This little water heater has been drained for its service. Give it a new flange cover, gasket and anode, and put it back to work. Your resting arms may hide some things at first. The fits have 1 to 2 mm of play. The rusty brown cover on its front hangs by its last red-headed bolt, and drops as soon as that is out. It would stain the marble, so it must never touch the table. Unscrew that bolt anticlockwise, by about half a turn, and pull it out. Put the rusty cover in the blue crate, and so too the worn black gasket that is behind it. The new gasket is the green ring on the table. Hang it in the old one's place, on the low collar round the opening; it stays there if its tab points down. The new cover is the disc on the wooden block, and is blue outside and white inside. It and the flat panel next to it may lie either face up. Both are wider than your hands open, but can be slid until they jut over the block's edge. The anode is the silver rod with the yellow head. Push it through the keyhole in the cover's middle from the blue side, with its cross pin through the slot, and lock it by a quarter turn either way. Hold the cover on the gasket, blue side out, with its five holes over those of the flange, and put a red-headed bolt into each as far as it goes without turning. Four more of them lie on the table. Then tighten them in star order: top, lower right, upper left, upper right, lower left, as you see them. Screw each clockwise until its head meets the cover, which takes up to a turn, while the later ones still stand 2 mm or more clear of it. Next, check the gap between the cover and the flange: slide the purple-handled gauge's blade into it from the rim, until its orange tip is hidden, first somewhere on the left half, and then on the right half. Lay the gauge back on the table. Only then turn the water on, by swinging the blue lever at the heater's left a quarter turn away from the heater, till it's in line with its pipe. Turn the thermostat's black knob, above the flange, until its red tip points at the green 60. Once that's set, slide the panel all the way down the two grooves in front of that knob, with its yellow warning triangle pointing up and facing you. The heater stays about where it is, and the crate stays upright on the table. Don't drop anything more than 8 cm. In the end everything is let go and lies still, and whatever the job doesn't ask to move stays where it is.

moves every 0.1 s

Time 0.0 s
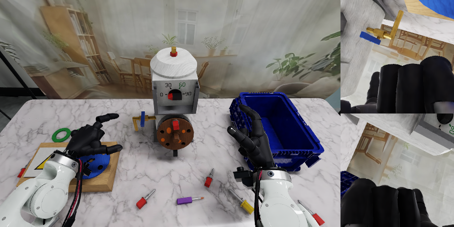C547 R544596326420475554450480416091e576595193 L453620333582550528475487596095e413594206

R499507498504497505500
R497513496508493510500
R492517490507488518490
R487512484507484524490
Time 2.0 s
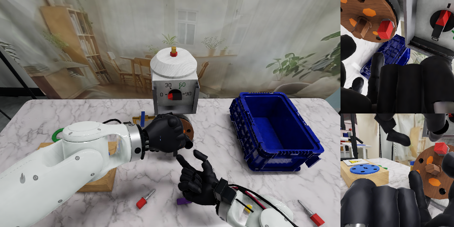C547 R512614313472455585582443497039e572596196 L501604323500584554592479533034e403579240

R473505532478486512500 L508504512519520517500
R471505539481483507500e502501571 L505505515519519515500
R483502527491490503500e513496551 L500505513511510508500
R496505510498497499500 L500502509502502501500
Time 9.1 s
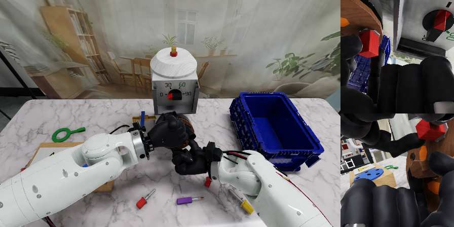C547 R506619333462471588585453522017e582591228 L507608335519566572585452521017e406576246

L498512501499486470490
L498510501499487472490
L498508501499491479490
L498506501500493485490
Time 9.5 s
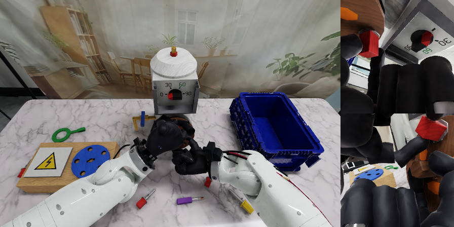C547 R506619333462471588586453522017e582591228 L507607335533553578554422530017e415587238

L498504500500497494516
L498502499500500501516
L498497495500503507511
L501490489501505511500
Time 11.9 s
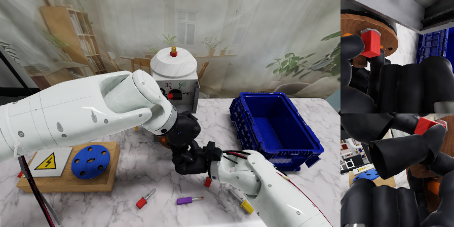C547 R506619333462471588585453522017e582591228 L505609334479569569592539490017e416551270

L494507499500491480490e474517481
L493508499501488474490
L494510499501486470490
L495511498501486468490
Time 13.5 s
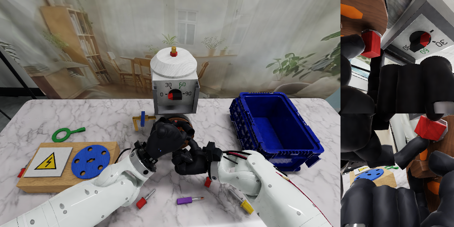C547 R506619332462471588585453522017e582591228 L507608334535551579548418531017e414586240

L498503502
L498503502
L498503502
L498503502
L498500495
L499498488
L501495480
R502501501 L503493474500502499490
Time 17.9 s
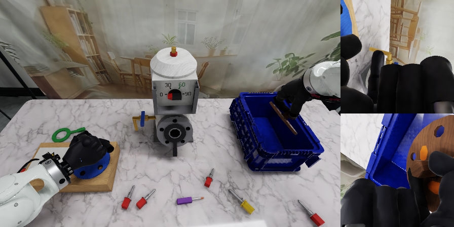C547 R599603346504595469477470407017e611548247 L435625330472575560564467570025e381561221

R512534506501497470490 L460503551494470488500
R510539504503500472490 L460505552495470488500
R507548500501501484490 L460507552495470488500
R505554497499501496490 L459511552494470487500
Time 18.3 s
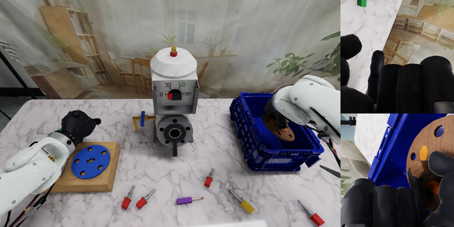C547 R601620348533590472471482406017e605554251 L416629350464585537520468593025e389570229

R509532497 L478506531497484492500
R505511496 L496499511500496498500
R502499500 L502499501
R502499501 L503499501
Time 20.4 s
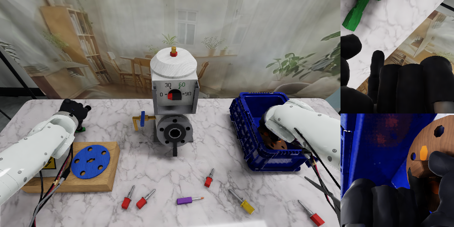C547 R603636348533590472470482406017e601560253 L403641366478597513476482595025e406577246

R501513501 L490529511494488489500
R500511499 L498511503499497498500
R500509500 L500504499
R499509500 L499502499
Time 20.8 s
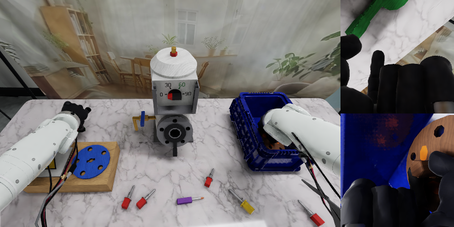C547 R603640348533590473470483406017e599561253 L402646368483598509469486594025e413576252

R499506500500500500523 L499502499
R499502500500500500523 L499501499
R500500500500500500514
R500499500
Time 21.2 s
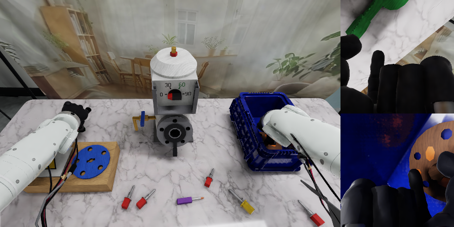C547 R603640348533590473470483406032e599562253 L402646368483598509469486594025e413576252

R499490501 L498501499
R499480502501499500500 L498501499
R499470503 L498501499
R499465501 L498501499
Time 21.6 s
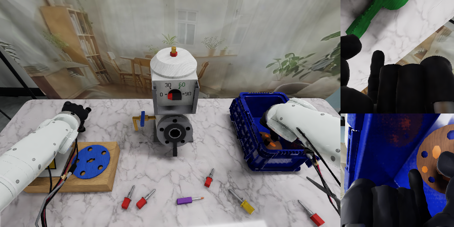C547 R603632348534590473470483406032e602558252 L402646368483598509469486594025e413576252

R498462502 L498501499
R497463502
R498464501
R499465499
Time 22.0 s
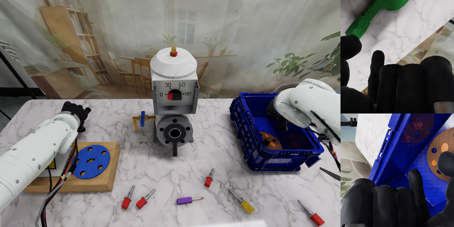C547 R603619348533590473470483406032e606554251 L402646368483598509469486594025e413576252

R494469494502488499500
R487473490504477497500
R469487482505471496500
R451499476505467497500
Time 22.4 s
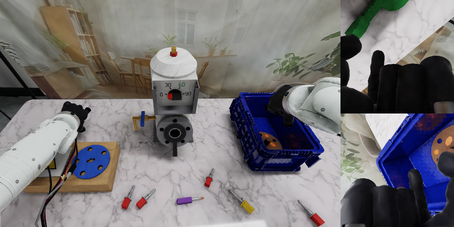C547 R595607344543590493503491400032e615548241 L401646368483598509469486594025e413576252

R440509471504468498500
R440513471504472498500e507504481
R439517472504475498500e502509488
R441518473503477499500
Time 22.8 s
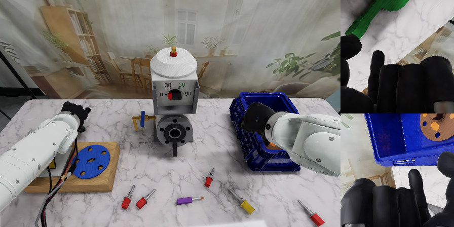C547 R571611334545588518542498409032e618549234 L401646368483598509469486594025e413576252

R442520475503478499500
R443521475503478498500
R442523476503478498496
R443524477504479499500
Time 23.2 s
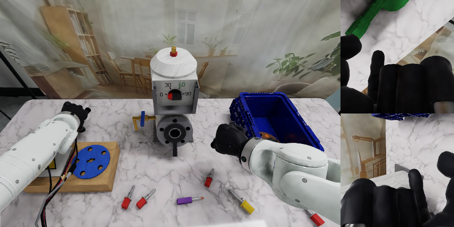C547 R548618325539584538568502427032e616553235 L401646368483598509469486594025e413576252

R443525479504479499500
R444527480503478498500
R447528486504477497500
R449529489505476496500e480523513
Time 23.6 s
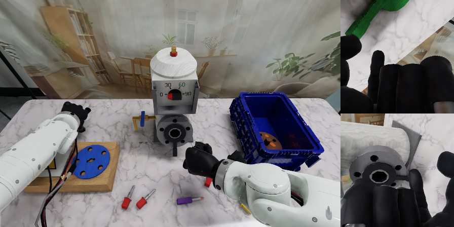C547 R524628319525579556589504455032e609560240 L401646368483598509469486594025e413576252

R454529497506474495500e478520516
R458530504506472495500
R473524515506472495500
R483518521506472496500
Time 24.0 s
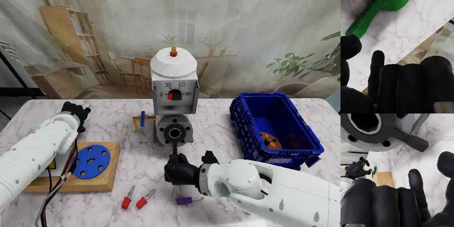C547 R508637319505573568600501492032e601566247 L401646368483598509469486594025e413576252

R495510518504485498500
R499504510501497500500
R498502501
R498501500
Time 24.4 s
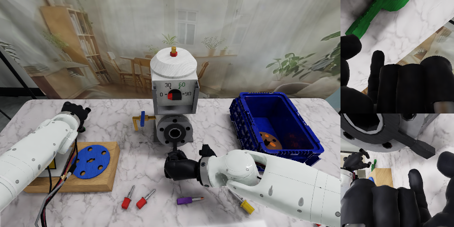C547 R506639324496570571600500505032e597566252 L401646368483598509469486594025e413577252

hold
hold
R500505510499499499500 L500512497
R501509520499499497500 L500525493
R502506520 L502522495
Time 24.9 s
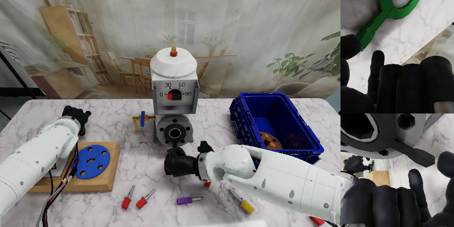C547 R506641328496571570600499506032e594566254 L401650367483598509469486594025e415577252

R501505512 L502512499
R500503504500500500469 L502501503
R500500500 L500500500
R500500500500500500522 L500500500
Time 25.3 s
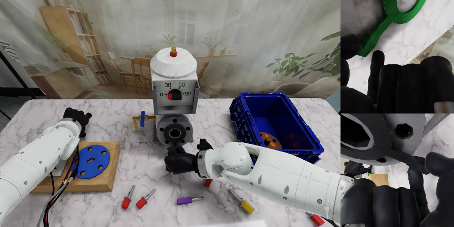C547 R506642330497571571600498506013e593567255 L401653366482598509469486594025e417577253

R500500500500500500522
R500500500500500500513
hold
hold
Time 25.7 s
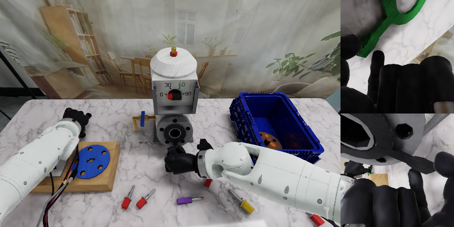C547 R506642330497571571600498506027e593567255 L400653366482598509469486594025e417577253

hold
R501500500500500499500 L504499500
R502500501501499498500 L507499501
R502500500501499498487 L505499501500500500489
R502500500500500499487 L504500500500500500489
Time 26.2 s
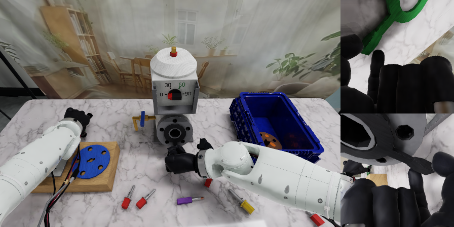C547 R507642331498570571600496507024e593566255 L402653366483598508469487594023e417578253

R501501500500500499478 L503501500500500500480
R501500500500500500484 L501502500500500501485
R500500500500500500491
R500500500500500500491 L501501501
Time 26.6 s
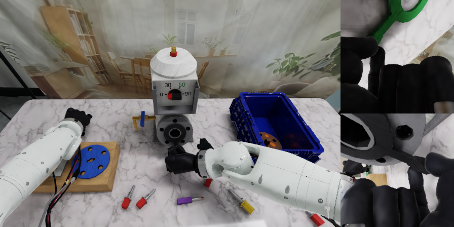C547 R507642330498570571600496507013e593566255 L402653366482598508469486594000e417578253

R500500500500500500491
L502499501501501500500
L500500500500500500500
L500500500500500500500
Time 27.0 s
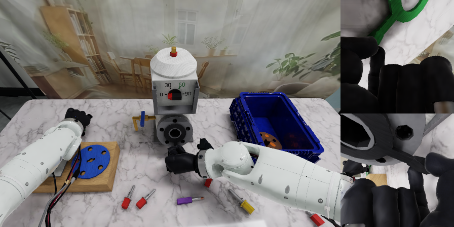C547 R507642330498570571600496507013e593566255 L402653366482598509469486594000e417578253

hold
hold
hold
hold
L499497500498500500514
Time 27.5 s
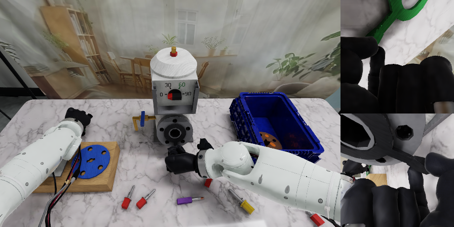C547 R507642330498570571600496507013e593566255 L403653366482598508469487594001e417578253

L498495500496500500510
L498493503494500500521
L498494504492500500516
L499496504494500500508
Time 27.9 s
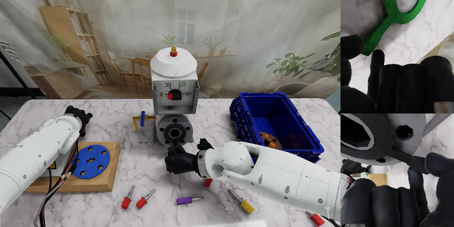C547 R507642330498570571600496507013e593566255 L401652366483598499469495595021e416576255

L500499504497500500500
L501502502
L501503502
L502503502
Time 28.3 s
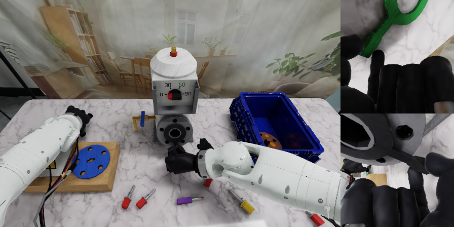C547 R507642330498570571600496507013e593566255 L401653366483598496469498595022e419574258

L501502502
L501501502
L501500502
L502500502
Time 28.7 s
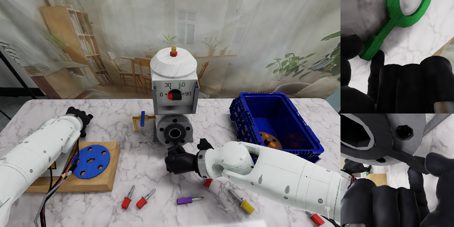C547 R507642330498570571600496507013e593566255 L401654366483598496469498595022e420574258

L502500502
L502500502
L500500500
hold
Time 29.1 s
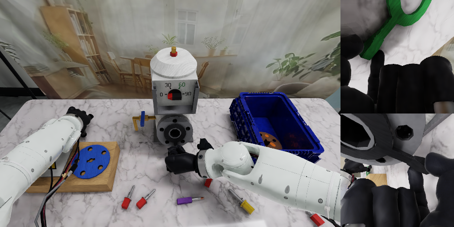C547 R507642330498570571600496507013e593566255 L401655366483598497469498595022e421574259

hold
hold
hold
L501500500500500500488
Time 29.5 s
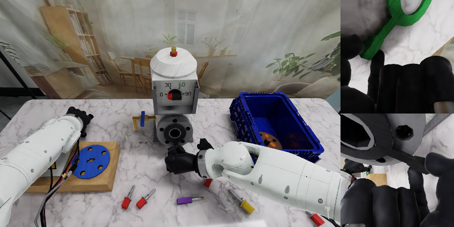C547 R507642330498570571600496507013e593566255 L401655366483598497469498595021e420574259

L501500500500500500488
L501500500500500500484
L500500500500500500489
R500498494 L500500500500500500490
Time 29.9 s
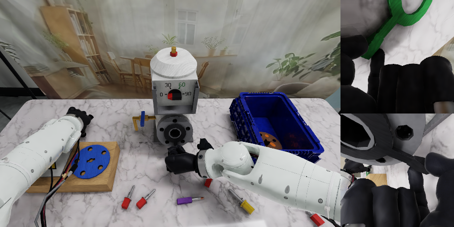C547 R507642330498570571600496507013e593566255 L402655366483598496469498595014e420574259

R500496489 L500500500500500500490
R500495486 L500500500500500500490
R500497486
R500499492 L501489501
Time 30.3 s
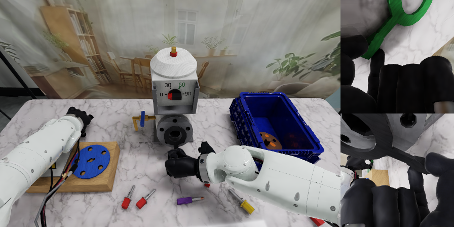C547 R507640326498570571600496507013e596565253 L402655366483598496469498595014e420574259

R500500496 L502479501502501500490
R501501499 L501477500502501500490
L499484496499499500490
L500491498
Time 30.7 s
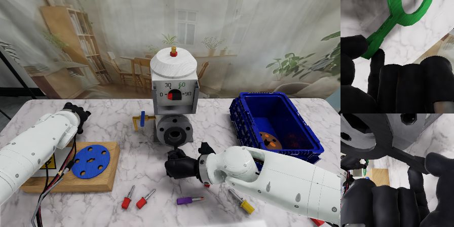C547 R507640325498570571600496507013e596565253 L401647365482598496469498595014e413575254

L501496500
hold
hold
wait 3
R501498490499503503491 L518493496503506503490
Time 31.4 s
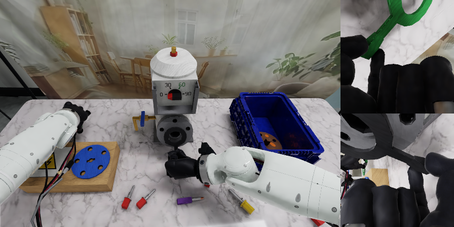C547 R507640325498570571600496507013e596565253 L401647365482598496469498595014e412575253

R501496480498506506491 L536487492505511506490
R505491480498515513491 L553485483506516509490
R510486486498524519491 L558483476507519512490
R519484493498526521491 L559485470508521514490
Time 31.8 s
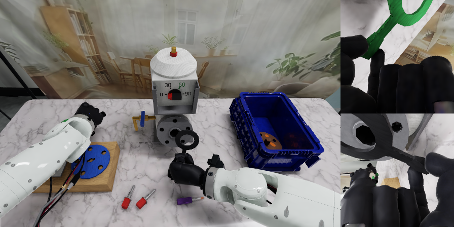C547 R511637320502572570598513484013e602567244 L419639360470595510489487598014e406578244

R524480500498526521491 L556487468508521515490
R532477510498527520491 L554489467508522515490
R534475515498526520491 L553489467509523515490
R539473520498526520491 L552491465509523515490
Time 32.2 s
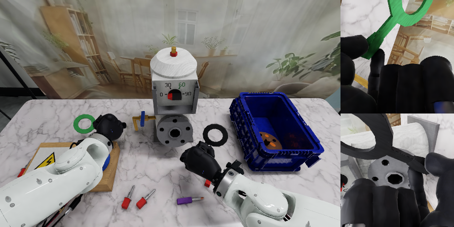C547 R526627324507576565572541444013e608568234 L443632346454581537529474592014e399577236

R543472524498527520491 L552493464508523515490
R546471528497527520491 L552495465509524515490
R546471530496526520491 L552495466510525515490
R548470532497525521491 L552498466510526515490
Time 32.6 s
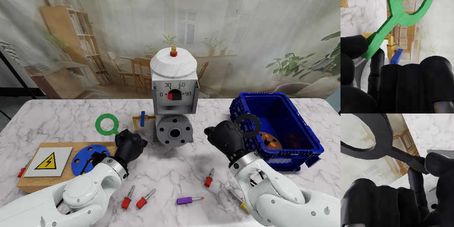C547 R545616336507582556530552420013e610567231 L465629333456562565565473571014e397576234

R549471533497525521491e500503496 L553499467510526516490
R551474534495526521491e497504500 L553501470510526516490
R551475535494526522491 L555502473511527515490
R549477535494524522491 L557508480511527515491e515508511
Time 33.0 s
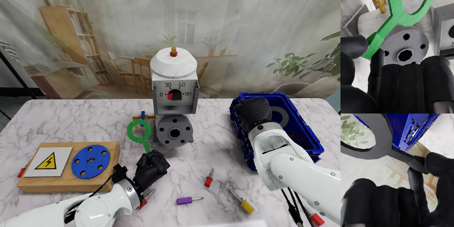C547 R566608349500589546482545413013e609567233 L487630321474541588592483536014e399577236

R547478535494524523491 L556515487511526516491e522509516
R544483533493524524491 L549522502509520513491
R542485531493523524491 L542527514508515511491
R538491527492521525491 L523516514505508506491
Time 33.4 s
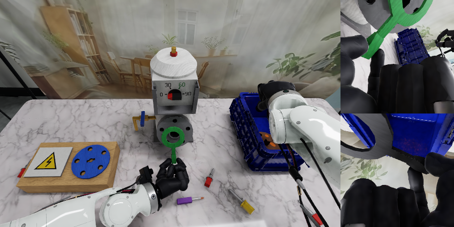C547 R581604360484591538445524420013e605569239 L504638321492527596599497510014e409581243

R534494524491521526491 L506504509
R526501519490519526491 L500499505
R521505516491518527491 L501499502e501494508
R513517509490516526491 L502498501e501494509
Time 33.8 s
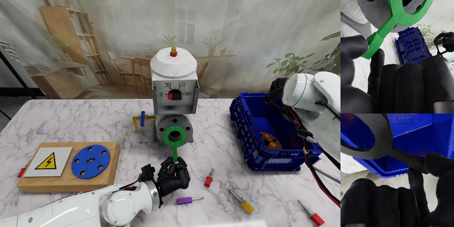C547 R592607368456584531422482440013e597569249 L505639323493526596600498508014e411580246

R507524503490514524491 L502498501
R502539499494508513491
R501550498498503503491
R497555497
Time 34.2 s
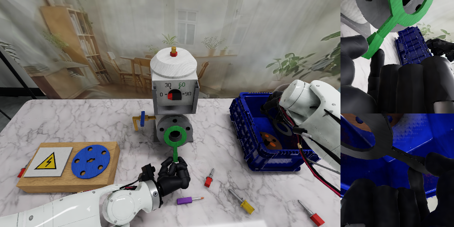C547 R593620368447579531421466449013e591571252 L505639323493526596600498508014e411579247

R498550498
R500532500501500501491
R500520500 Le501495506
R500511501 Le501495507
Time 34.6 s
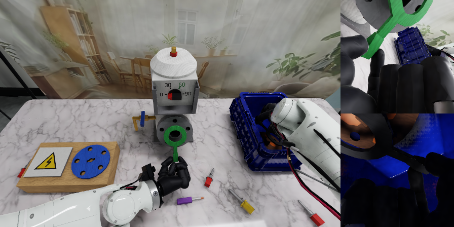C547 R593636367446579530421466449013e586574253 L506639323493526596600498508014e411579248

R498508502
R499506503
R499506502501499500491
R499502501501499500521
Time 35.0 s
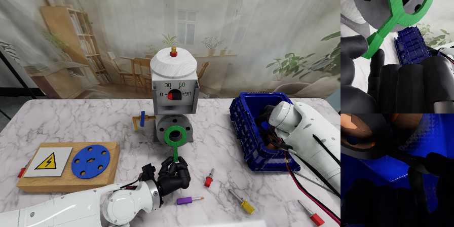C547 R593639368446579531421467448013e584574254 L506639323493526596600498507014e411578248

R498499501500500500521
R498497502501500500512
R498496503
R498487503
